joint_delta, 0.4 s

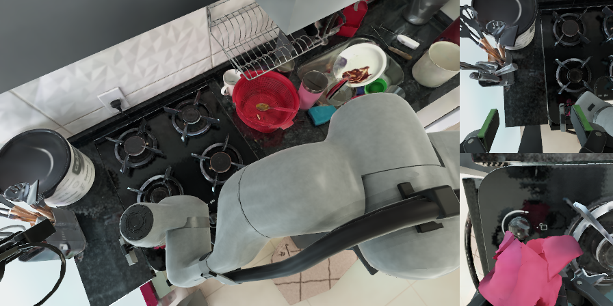R joints 65 35 0 -110 0 146 -25, 275 159 73, 1 2 -100, 100 2 1, 22. L joints -5 -61 -9 -161 -4 126 -6, 346 336 430, 44 -1 -90, -2 -100 0, 85. Camera 139 24 904, 30 -18 -93, -52 -86 0

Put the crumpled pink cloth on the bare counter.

R497468498476502480505479
